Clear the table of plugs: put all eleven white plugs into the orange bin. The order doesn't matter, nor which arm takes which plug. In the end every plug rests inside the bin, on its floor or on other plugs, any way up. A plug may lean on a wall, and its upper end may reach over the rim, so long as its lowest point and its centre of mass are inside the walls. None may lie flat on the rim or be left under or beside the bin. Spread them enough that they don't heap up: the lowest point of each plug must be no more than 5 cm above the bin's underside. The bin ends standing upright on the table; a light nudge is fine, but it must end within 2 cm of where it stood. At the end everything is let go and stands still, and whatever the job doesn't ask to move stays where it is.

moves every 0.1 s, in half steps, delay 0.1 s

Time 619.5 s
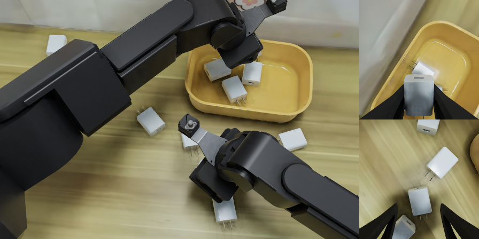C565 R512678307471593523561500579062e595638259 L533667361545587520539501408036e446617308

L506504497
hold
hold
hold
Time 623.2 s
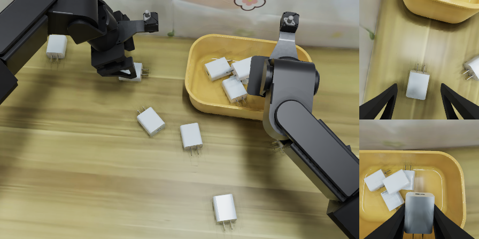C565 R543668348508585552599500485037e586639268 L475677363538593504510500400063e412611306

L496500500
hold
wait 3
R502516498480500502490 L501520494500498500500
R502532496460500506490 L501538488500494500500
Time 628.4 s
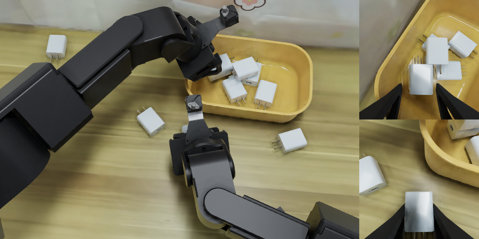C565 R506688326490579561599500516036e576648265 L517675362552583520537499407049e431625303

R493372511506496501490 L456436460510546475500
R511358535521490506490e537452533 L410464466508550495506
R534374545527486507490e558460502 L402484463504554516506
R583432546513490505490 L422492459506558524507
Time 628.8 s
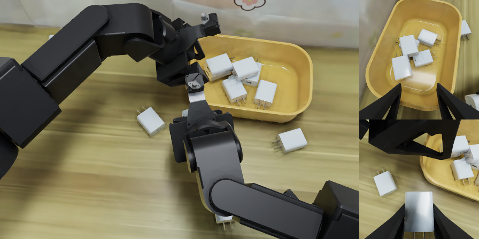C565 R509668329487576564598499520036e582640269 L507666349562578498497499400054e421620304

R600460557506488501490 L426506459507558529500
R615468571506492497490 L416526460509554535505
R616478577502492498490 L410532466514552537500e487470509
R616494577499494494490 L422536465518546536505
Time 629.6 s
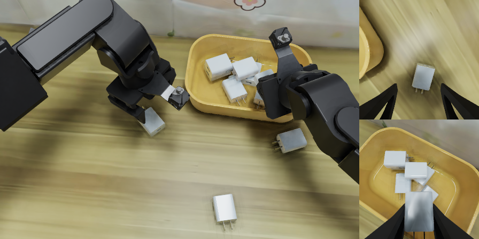C565 R541669345477579556593501537036e604625262 L487676334520597485438500422063e419613307

R510484517 L480502498503506508500
R503484512 L487488509
R499492506 L489492509
R499492506 L490496505
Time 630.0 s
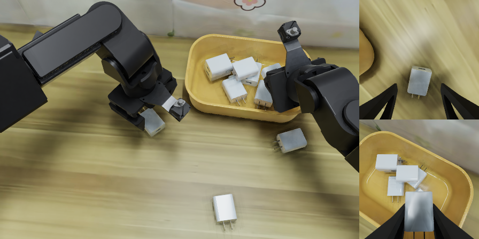C565 R544668348478579557593500536036e605625261 L486678333516598486436499423063e419611308

R499492506 L490496503
R499492506 L490496505
R499492506 L492496503
R499492506
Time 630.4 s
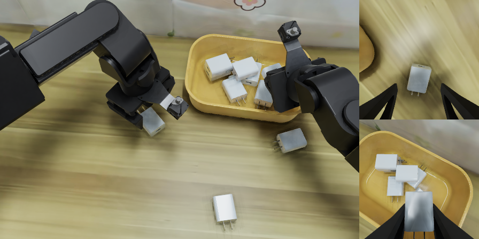C565 R544668348478579557593500536036e605625261 L485677334516598486436499423063e418610308

R498492504
R498494504
hold
hold
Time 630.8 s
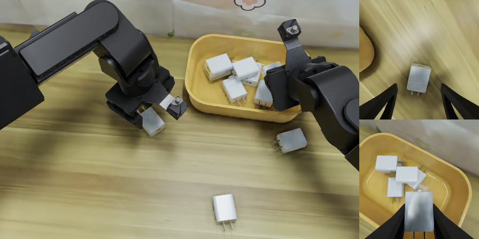C565 R544667348478579558593500536036e604624263 L485677334516598486436499423063e418611308

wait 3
R502518500487498495490 L499520492502498500500
R504536498473500489490 L500540484
R502550502477502490490 L500556480
R496562500484500496490 L504562482494498497500e510516497
R501558492488500497514 L511538491496496496500e513494507
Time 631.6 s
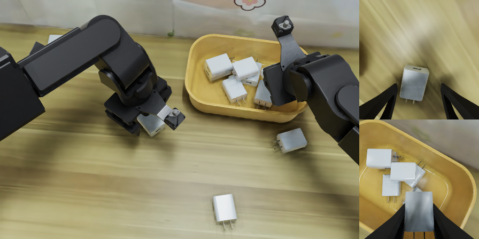C565 R544674349483587547593499536036e602624266 L486686331519597486437501422063e418614306

R505544491492500499511 L494524505
R501524490496500498509 L499512508500498502460
R499516488 L502508504498498500460
R493492487500498502500 L502506504500498500472e509482509
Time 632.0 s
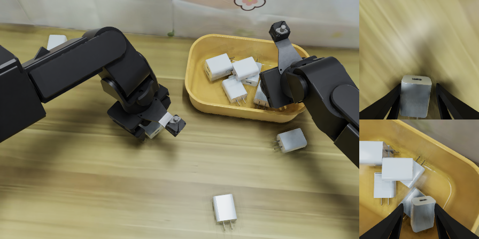C565 R545677350484588546594499535045e601624267 L484688331516598486436500423036e419613307

R493470487504498504500 L502502504500498500486e507476511
R478446454511500505500 L498484500500500502486
R467430423517504506500 L500462498498498500486
R440458379511502507506e516542438 L509420509502496502490
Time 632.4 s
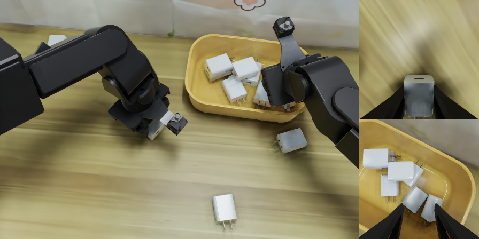C565 R545669348485585551595498531045e602625265 L485687331516598486437499422035e419609309

R421498351501502506506e496560440 L521390514504494502490
R413518344497502508506 L557404529501486494490
R409512350497498506500 L583432532493476485490e548452522
R412520352493498507505 L602472534488470481490
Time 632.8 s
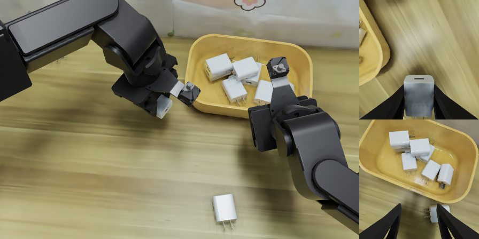C565 R535666322492582557598496520053e601634256 L493666335523596486448500415035e421598312

R415532351491500507500 L616490535488470477490
R422548357489500507505 L618498537485466471490
R427556364485500507500 L616506539485464469490
R453554404486498503500 L608518532485466469490
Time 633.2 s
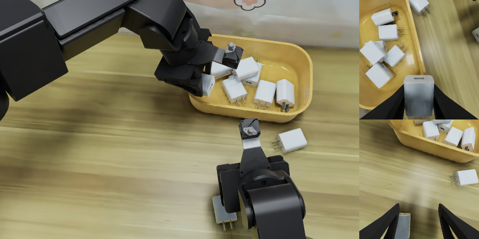C565 R524672299495583556599497513058e594643252 L515663343544589487468502405035e433599314

R468546441488496503500 L603524530489468469490
R491526471492498501500 L572522521492476479490
R496518480494498501500 L547518510493484487490
R496516482e500498502 L527510505495492492490
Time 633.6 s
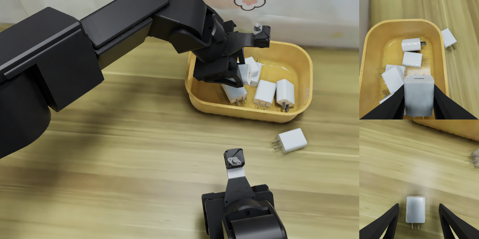C565 R520676294492584553599499515058e590648249 L529666348560580491484501401035e441605313

R498516480494500501500e500498502 L516508500
R498512484 L514504497
R501504494 L514504495
R502504496 L516504494
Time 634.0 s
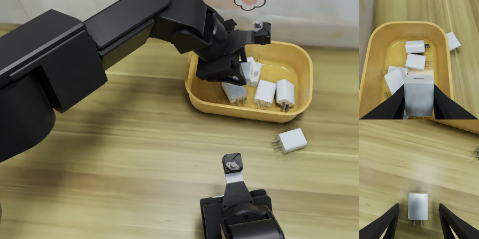C565 R519677292492585552599500515058e590648249 L529667349560579492486501401035e442605313

R500504496 L516504494
R500504496 L512504495
L506502497
L500502500
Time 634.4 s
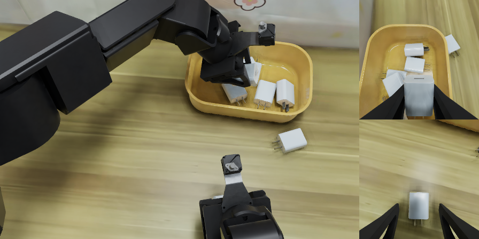C565 R519678292492586551599500516058e590648249 L531667348561579491486500401035e443606312

hold
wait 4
Le497528492
Le498556480
L512496495495498494490e505572473
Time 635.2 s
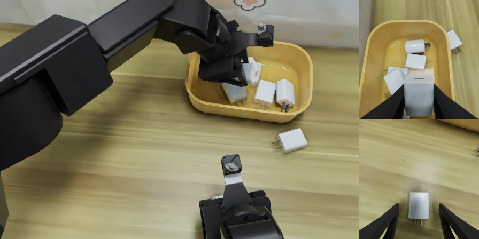C565 R519678292492586551599500516058e590648250 L531667348561579491485500401036e444610311

L506500499e515570470
L498498504e519570466
L488512501e519562468
L485524493497500506490
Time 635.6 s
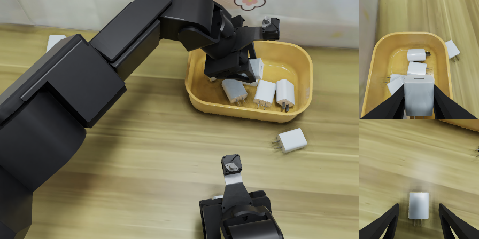C565 R519678292492586551599500516058e590648250 L533663349563577492486501401036e445619307

L487526493499500506490
L490514497
L494504501
hold
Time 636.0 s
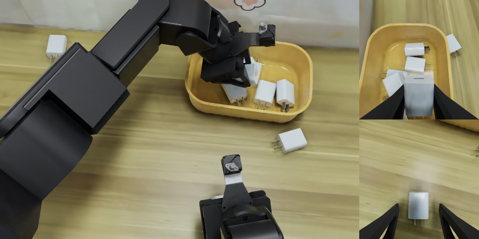C565 R519678292492586551599500516058e590648250 L531667348561579491485500401036e446623305

hold
hold
L496502500
hold
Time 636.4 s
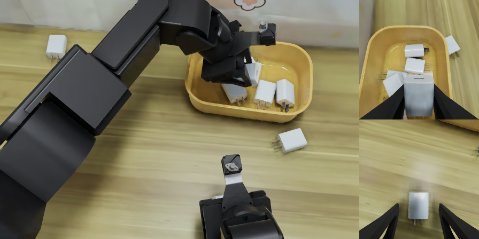C565 R519678292492586551599500516058e590648250 L532667348561579491486500401036e446624305

hold
hold
hold
R504518496482502498500 L504516496503502514490
R505536491463504495500 L509532489505504528490
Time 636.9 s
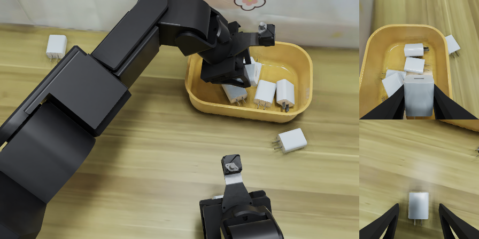C565 R519680289492589544599501516058e590648250 L530668348558581492486501401036e448624304

R505540508482504496500 L517540484502506524490
R497540514 L513548489502504518490
R494538497e492506501 L498536502501500512514
R493534485e492504503 L491526507501498506511
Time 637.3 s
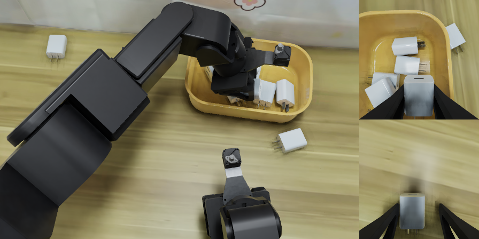C565 R521687292495592538599500513058e590647252 L533677345547588491482500402037e453623304

R491514491498498500463 L495506507500498502508
R494506499500500500463 L496496504e497482510
R496502498500500500477 L495474507500498496500e485488509
R496500496500500500486 L481460514504500496500
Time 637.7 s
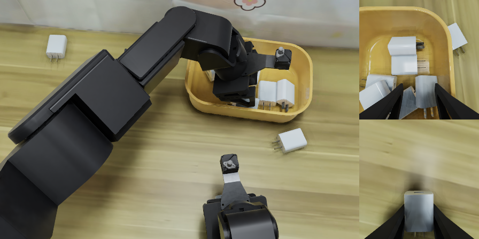C565 R520688291495593537599500514036e590646253 L535677343547588490482499402046e451624304

R498482498504500500486e500486524 L441454532503476486500
R496464498506500501486e501480532 L400462542502456484500
R493426509526496504490 L371486536501450486500
R491398511543496510490 L375494534503450488500
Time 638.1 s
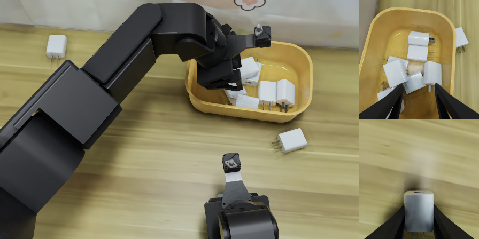C565 R522685292498590543599497511036e590644256 L523670349555584501504499400046e440630301

R501410534533498511490 L393480532507452487505
R519424571525504508490e522482500 L393480532509452489505
R539434609527512505490e522482500 L387488533509452489500
R543452616523516506490 L379496534507450493500
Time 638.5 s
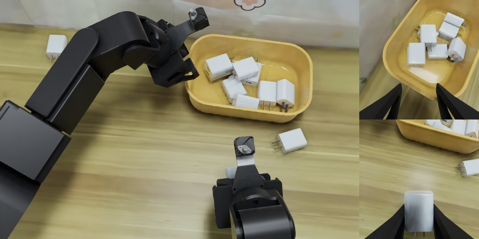C565 R524668305494577563600500509036e594640258 L499669357557578526544499410050e421642288

R551474618518516500490 L379498534508450495500
R554480625520518500490 L383496533507452493500
R556490623518518498490 L383498533508452495500
R552498622514518499490 L379502534508450497500
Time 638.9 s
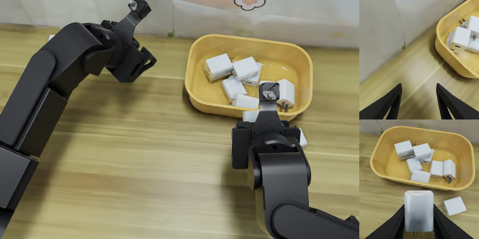C565 R533665325499570571600500501036e595638259 L480670364548575546570499429050e413648279

R548500624514518501490e471514515 L382502531508450497506
R544502622514516501490e464516520 L380506532508450497506
R545514612510518501490 L380508532506450497505
R546518606508516499490 L376512532506448499500
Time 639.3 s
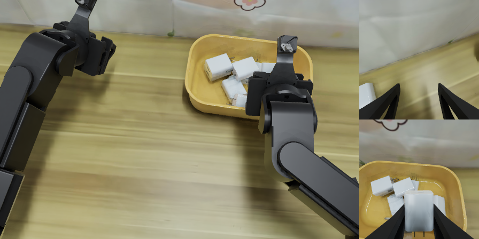C565 R543665352508561579600499491036e591639263 L455671372526571565593499464056e410652271

R532508581506512499490 L384518531504452502500
R523506552502510500490 L392530526500454500500
R504504522 L425536517498468500500
R495502509 L457536508496482500500
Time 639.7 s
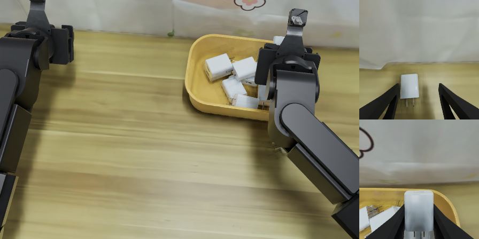C565 R549667363514559579599498484036e588638267 L434674378504568573600500495056e410653269

R490496503 L486524503496494500500
R490496503 L496514500
R490494503 L498504502
R490494503 L498504502
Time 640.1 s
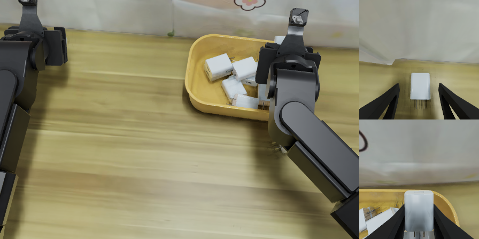C565 R549667363514559579599498484036e588638267 L432676378502569573600501497056e410653269

R490496501 L498504502
R494498501 L498504500
hold
hold
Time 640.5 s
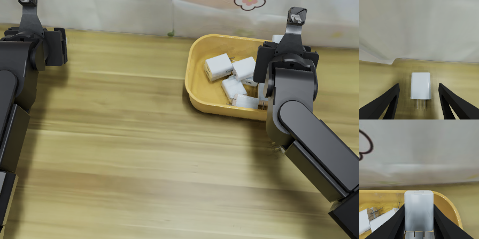C565 R548667364513559580599499484036e587638267 L432677378502569572600501497056e410653269

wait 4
R489516495496500502490 L504518500500502500493
R483532492490500503490 L508536499500504500493
R485552491488500501490 L506554497
R493564491488500499490 L503562494
R503560490490502499514 L503554490
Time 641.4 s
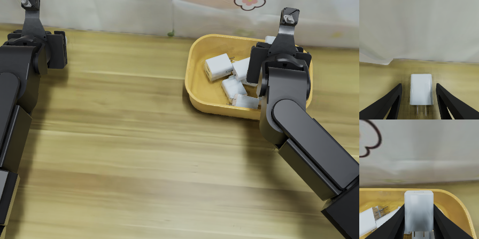C565 R545670364511561578599501485036e584640268 L432683379502567574600501496049e410654269

R505554485492502499511 L503540490
R503534488494502499508 L506520495498500500472
R503522488 L506512497498500500472
R501496490 L508504497498502500485
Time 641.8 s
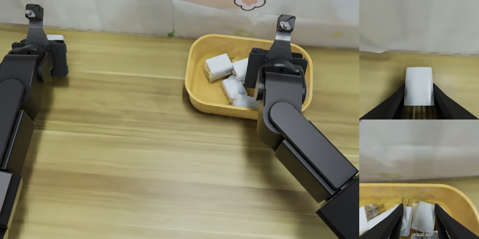C565 R545674364512563577599500485045e584640268 L432687379502569573600501497036e411654268

R501472490 L506502497498502500486
R505436463494486501509 L506480495500502500486
R510406437492474501509 L505458493500502500486
R529424409484468498517 L521412492506506499490
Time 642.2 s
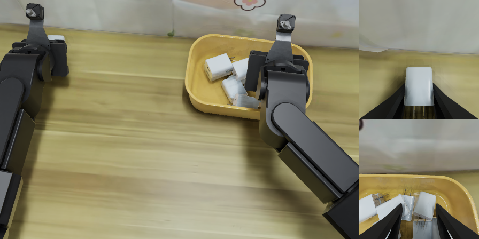C565 R546667356506570571600500491053e590637265 L433686377503571570600500496036e411654268

R520460392472462499513e593456441 L537376490514510501490
R513496386466460497518e575466439 L579382482514520501490
R517520384464464497512 L610414469508526501490
R524556393465472491513 L631446463502530502490
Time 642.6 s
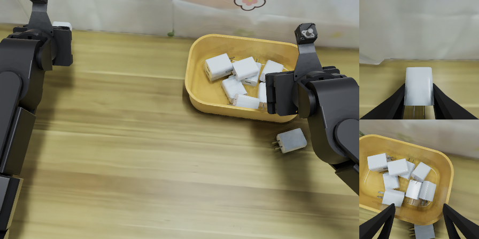C565 R549664335490585551598501518075e605629257 L444669374509570571599500487036e413655269

R523574409467478489508 L649460460496532500490
R508576437475486494506 L645470458494532503490
R507564467487494495500 L639470463496532502490
R510542481492500497500 L635472463496530502490
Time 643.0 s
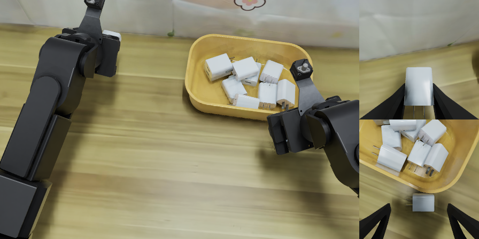C565 R550673325488591539596500530083e610626251 L468667366521575563595499469036e420656271

R513528487492502497500 L637478463494530505490
R509520487494502499500 L639486461492532505490
R509520489 L637492461491532507490
R509520487494502499500 L625504462489528509490
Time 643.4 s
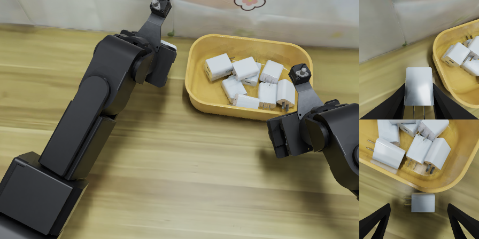C565 R551675325488592538596500530084e610627251 L497665356532580550585499448036e433655276

R509520487494502499500 L619512465491526509490
R505516489 L584510476493518507490e533476533
R503510494 L553506485495512507490e513476531
R502504496 L518502496501506506490
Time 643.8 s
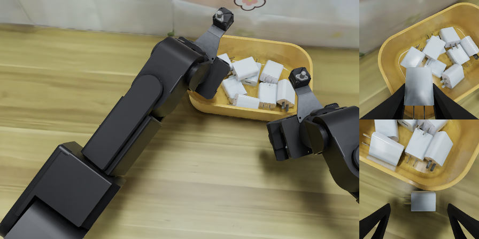C565 R551677324489592537596500529084e610627251 L516667350535584541578498437036e442652280

R502502498 L498504502
L492504503
L492504503
L494504501
L496502500
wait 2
L496502500
L496500500
L496500500
hold
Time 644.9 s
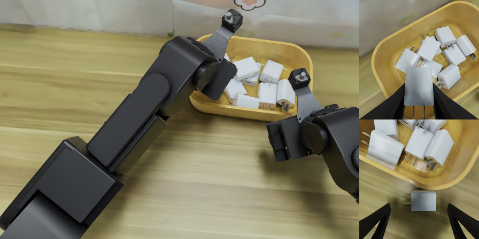C565 R551677323489593536596500529084e610627250 L517667350534585540577499436036e442651283

hold
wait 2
R500520496 L496510498485500513490
R497542494500502500500 L493522495470498525490
R499558492 L500528502466496527490
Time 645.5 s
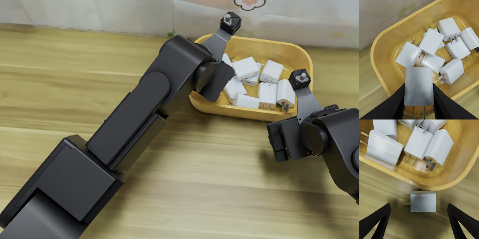C565 R552680323489592537596500528084e610628250 L512670350524592532578502437036e443648285

R496558496 L512534497466498523490e529446553
R490538503500500500496 L521540492477502512490e516458541
R490524503 L506540501493502513490
R492510505502498500460 L500534500494498505514
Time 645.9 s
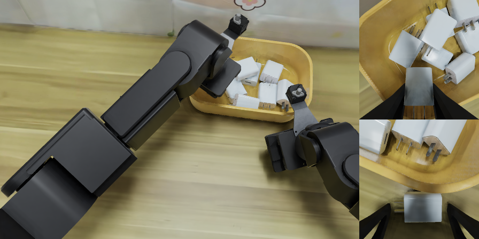C565 R553689322490593536596500527080e608630249 L514676350513597518578501437036e446641292

R492508505502500500460 L506528495496500500511
R498506502500502500465 L507510493498500498508e491482515
R500504502500502500470 L507504491e488478521
R500482502500502500470 L494478505508504501500
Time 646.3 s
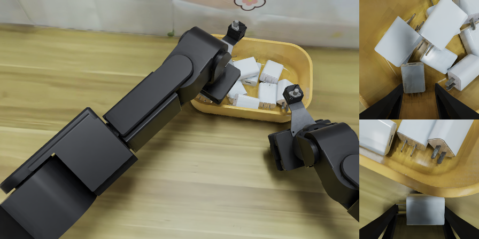C565 R551689322489593536596500529060e608630249 L515680348513598515578499437046e445640293

R500460502500502500470 L497458508511500493500
R494408505 L490428501521494484500
R489360511508496501490 L478406496530488477500e437504494
R468334545525494506490 L434424486526474477506e412514480
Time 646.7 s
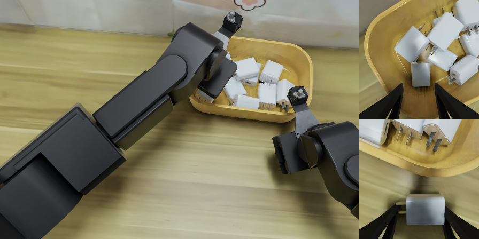C565 R554680319492595530597500526060e609628250 L511669350519594529583500444046e437640293

R447344557533492509490 L398448482523462488506
R414402566527490509490 L391474474519456488509
R383440583525486510490 L399484471519458486506
R372474593519488508490 L391486478521456490508e429520455
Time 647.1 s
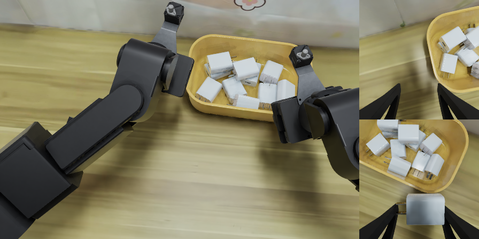C565 R541661331486588545595500530060e605626259 L488663348511586549597502474056e422645286

R393500595512492503490 L388492481521454492505e432514456
R410520589506494501490 L386498483522456498507
R414524587506496501490 L395512474518458496505
R442518564 L395516478516458498507
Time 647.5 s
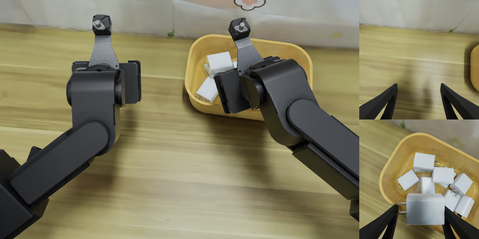C565 R521666346481585548593501536060e590631272 L464663345493577563600501510064e410648277

R464510544 L394514484516458500505
R487492529 L427510491512470501500
R496482522 L455512490504482500500
R490474517506498499490 L480504498502490500500
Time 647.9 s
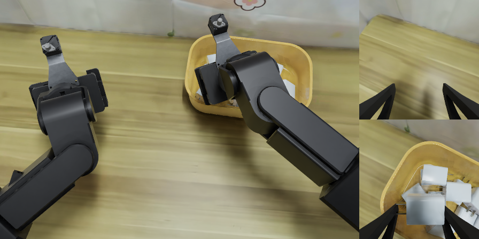C565 R518671349482586547594501535060e584632276 L448665343478571567595500531068e406651269

R489474515506498501490 L490502499
R490474517508498501490 L494504501
R491480511 L496504500
R494490505 L496504500
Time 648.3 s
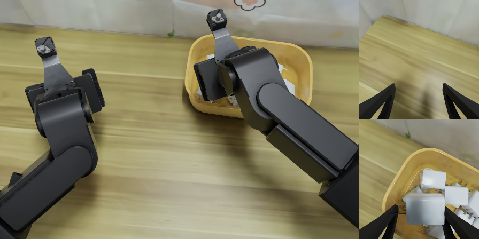C565 R517668351481585549593500535060e584631277 L447665343477570567595500532068e405652269

R496494502 L496504500
R498494502 L496504500
R498496502 L498504498
L500504498
